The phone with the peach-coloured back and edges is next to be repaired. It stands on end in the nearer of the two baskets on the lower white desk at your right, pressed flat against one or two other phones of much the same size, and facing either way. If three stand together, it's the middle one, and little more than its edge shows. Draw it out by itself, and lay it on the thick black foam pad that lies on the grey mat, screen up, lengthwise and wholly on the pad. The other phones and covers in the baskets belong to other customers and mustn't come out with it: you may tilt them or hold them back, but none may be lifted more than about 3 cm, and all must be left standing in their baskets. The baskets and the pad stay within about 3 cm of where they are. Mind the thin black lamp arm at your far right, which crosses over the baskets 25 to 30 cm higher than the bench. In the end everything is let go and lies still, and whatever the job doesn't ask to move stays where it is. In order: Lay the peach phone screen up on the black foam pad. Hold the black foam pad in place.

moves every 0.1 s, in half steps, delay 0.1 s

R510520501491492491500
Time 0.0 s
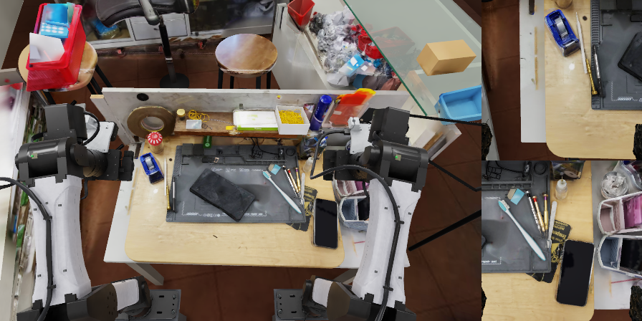C558 R568654343501587549600500498094 L426656343500589546600501498094

R518540500484482480500
R526558499475474473500
R532568499469470468500
R536566500469468467500
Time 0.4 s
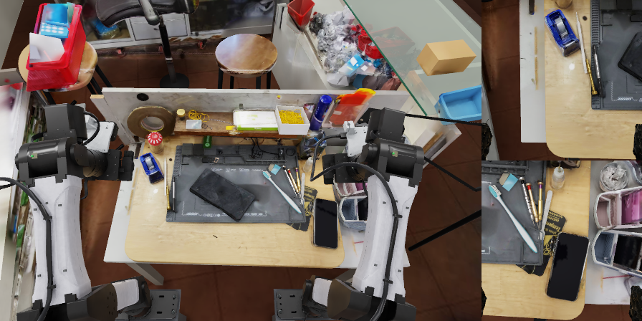C558 R570659343503591542600494506094 L426656343500589546600501498094

R536566498470466465500
R536564498470466465500
R536562498470466465500
R537562496468466464500
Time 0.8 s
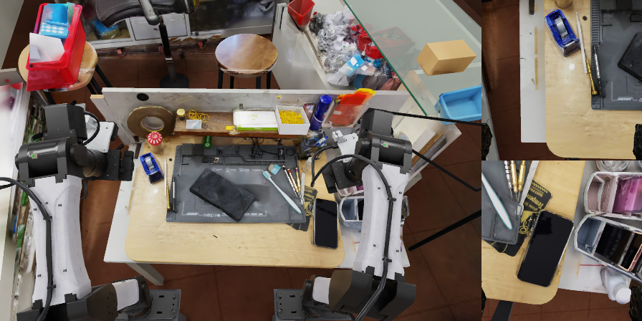C558 R575671342512595527595481525094 L426656343500589546600501498094

R539562494467466466500
R539560494465466466500
R539558492465466466500
R539556492465464466500
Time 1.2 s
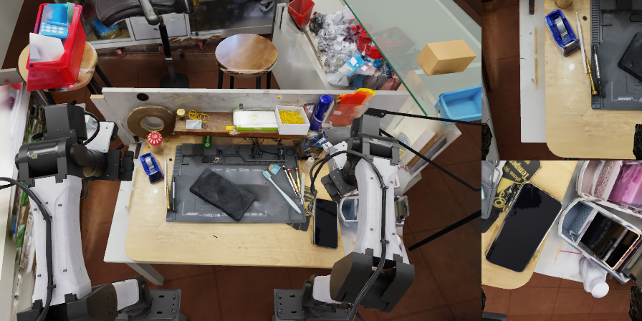C558 R580681341522596515587474543094 L426656343500589546600501498094

R539554490463464466500
R541550490463464466500
R541548490463464466500
R541546490461466468500
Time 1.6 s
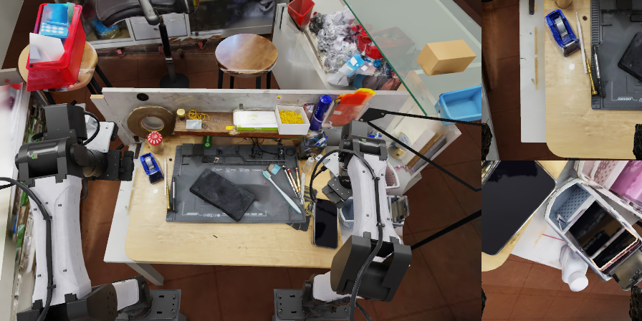C558 R584689340532595505576471558094 L426656343500589546600501498094

R543542491461466468500
R545540493461464468500
R545538491459464467500
R547534493459464467500
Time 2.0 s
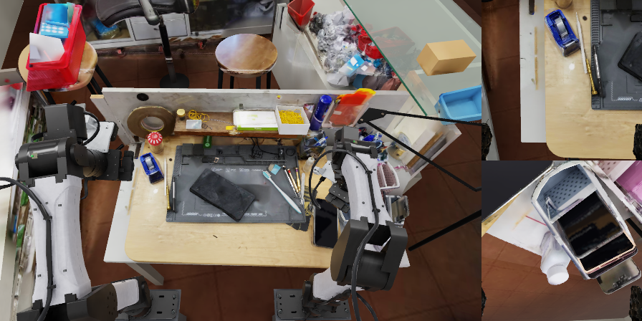C558 R590697340546589496560473576094 L426656343500589546600501498094

R547532495459464467500
R551528497457464467500
R552524500457464467500
R558518504457464467500
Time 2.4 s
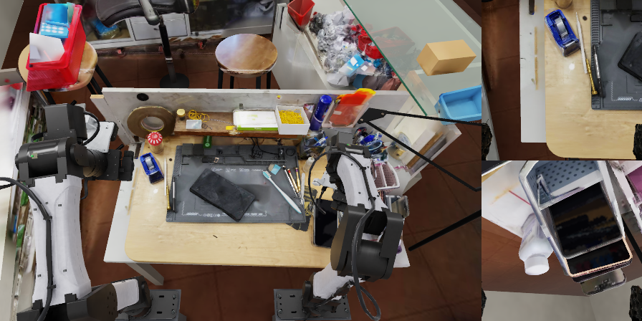C558 R595702340556582491545479587094 L426656343500589546600501498094

R558514504457468469500
R548508503465474474500
R544504501468480478500
R543500497472484483500
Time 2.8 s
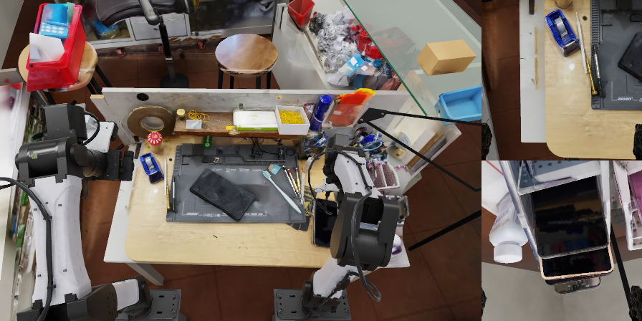C558 R602705344567573490528488595094 L426656343500589546600501498094

R539500494473488485500
R535500494475490485500
R531498495477490487500
R529498495479492488500
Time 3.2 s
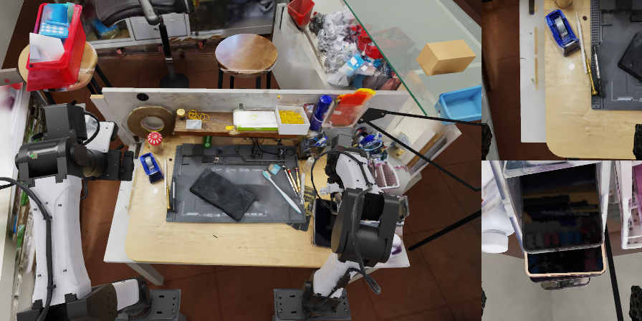C558 R606705345571570489522493597094 L426656343500589546600501498094

R531498495479492488500
R529498495481494488500
R521496492483496490500
R515496490485498492500
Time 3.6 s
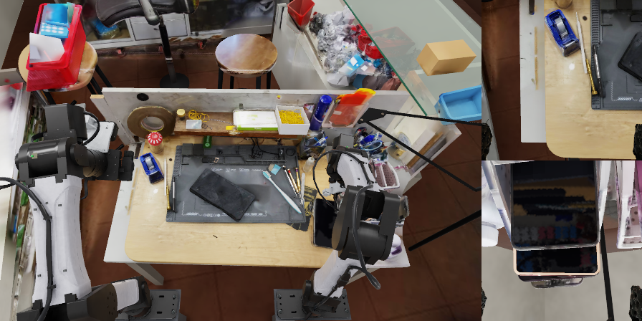C558 R608706346572568489519496598094 L426656343500589546600501498094

R513494489487500493500
R513496489489500493500
R511496489489500493500
R511494489489500493500
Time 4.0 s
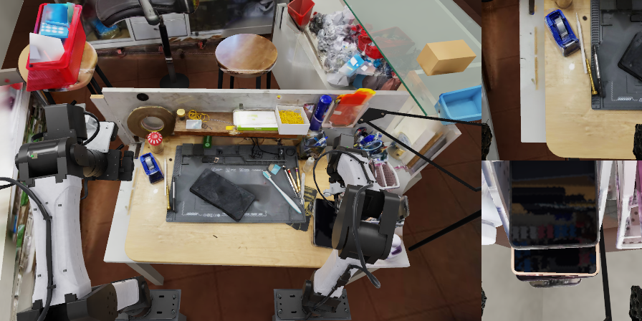C558 R609706346573567489518497598094 L426656343500589546600501498094

R511494487489500493500
R511494487489500493500
R511496487489502493500
R511496487489502493500
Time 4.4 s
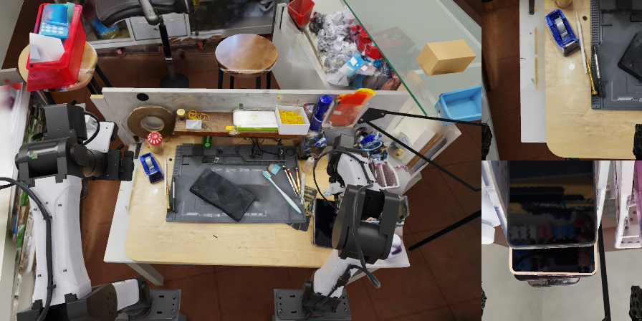C558 R609706346573567489518497598094 L426656343500589546600501498094

R511496487489502493500
R509496487489502495500
R509496487489502495500
R509496487489502495500
R509496487489502495500
R509496487489502495500
R509494487490502495500
R507492489492500495500
R503492492494500497500
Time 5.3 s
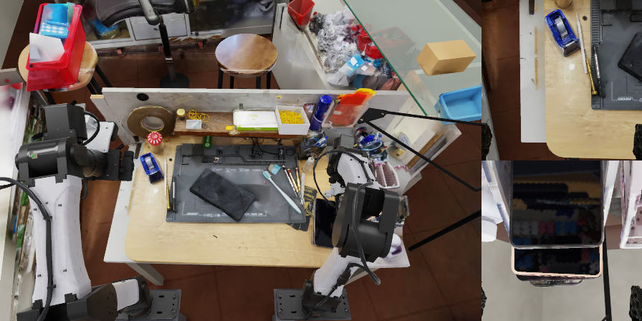C558 R610706345574566487518499598094 L426656343500589546600501498094

R501494494
R500494496
R500494496
R500494498
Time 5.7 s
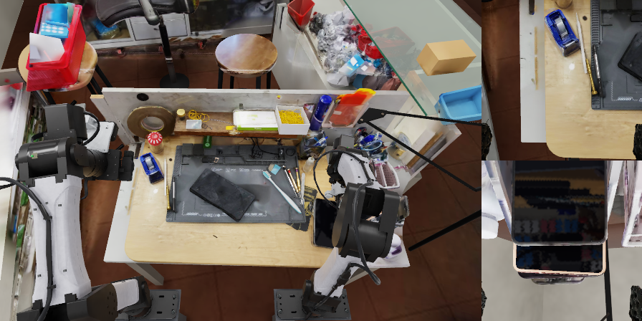C558 R610706345575565486519500598094 L426656343500589546600501498094

R500496496
R500496496
R511510495
R521522492
R529536491
R531546491498496500500
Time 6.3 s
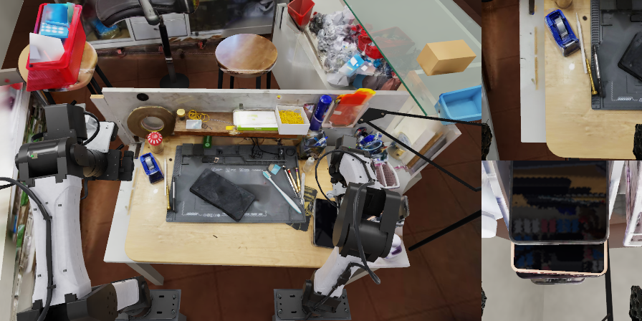C558 R612706344575565485519500598094 L426656343500589546600501498094

R529548493
R526544499
R520536504
R514530504
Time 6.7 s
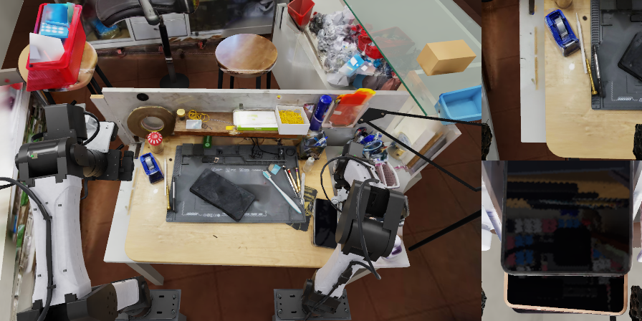C558 R617712342575564484519502598094 L426656343500589546600501498094

R508524503
R504520500
R500518500
R496516498
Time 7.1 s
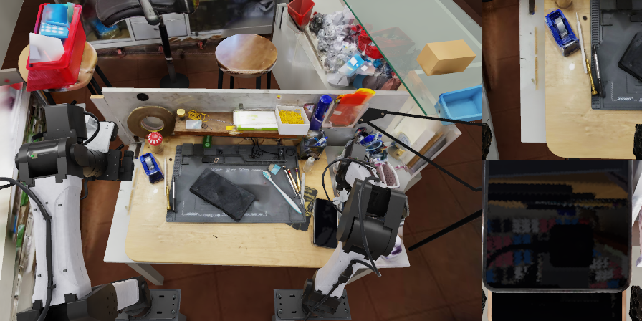C558 R619714343576564486518500598094 L426656343500589546600501498094

R494516495500498504495
R494516495498498504495
R494516495498498504490
R494516495498498504490
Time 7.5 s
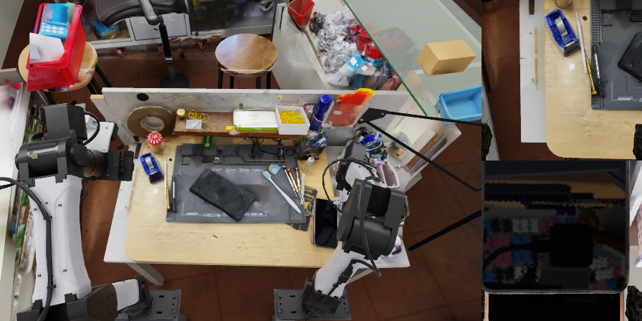C558 R619714343576564486518501598086 L426656343500589546600501498094

R494514495500498504490
R494514495500498504490
R494512495500498504490
R496512496500498504490
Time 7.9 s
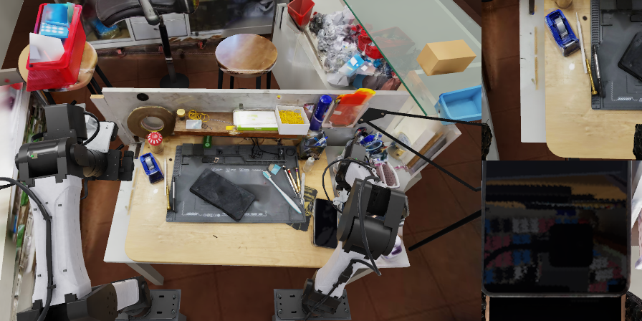C558 R619714343576564486518501598077 L426656343500589546600501498094

R494512495500498504495
R494512495500498504495
R494500495500498502495
R494486495498498500505
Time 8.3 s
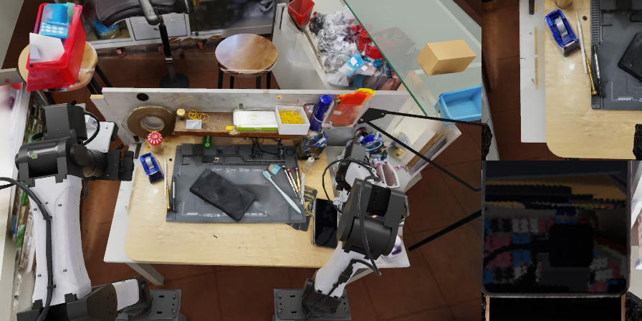C558 R619714343576564486518501598077 L426656343500589546600501498094

R494474495498498498500
R494462495498498496500
R494464495
R494464495
R496464496
R497464494
R499464494
R497464494
R497464494
R497464494
R497464494
R499464494
R497464494
R497464494
R497464494
R497464494
R497464494
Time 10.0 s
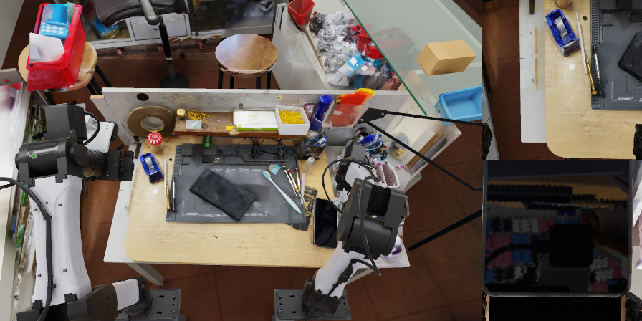C558 R619714343575564485518501598077 L426656343500589546600501498094

R498466496
R500474498
R500486500
R500494502
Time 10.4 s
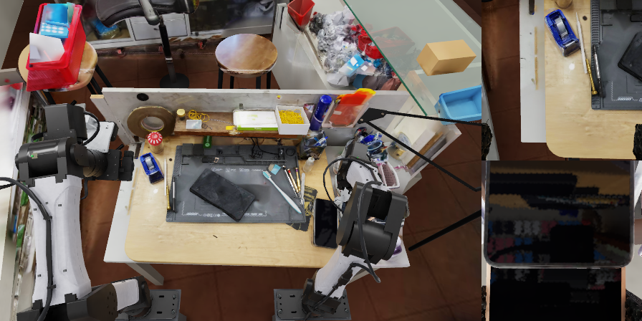C558 R619711342576563485518501598077 L426656343500589546600501498094

R500494502
R500494502
R500494502
R500494502
R500494502
R500494502
R500494502
R500496502
hold
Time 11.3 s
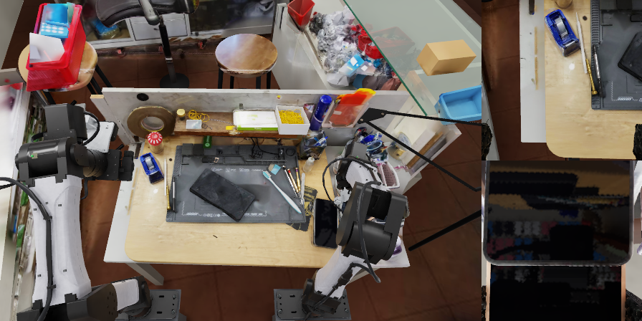C558 R619710342576563485518502598077 L426656343500589546600501498094

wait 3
R500472498504502496500
R501448494507502493500
R499426490513502489500
R499420488517504490500
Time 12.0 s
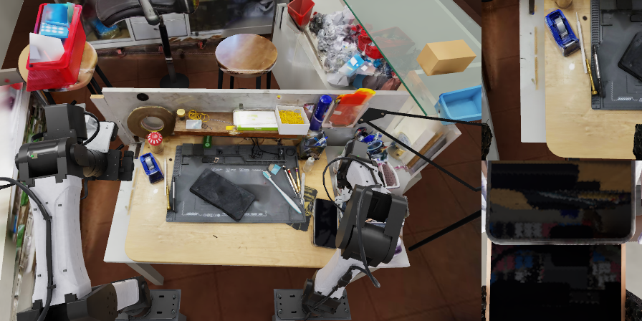C558 R618704341578561486518499598077 L426656343500589546600501498094

R502424484519504490500
R504430484521504492500
R504434480525504495500
R506434479527504495500
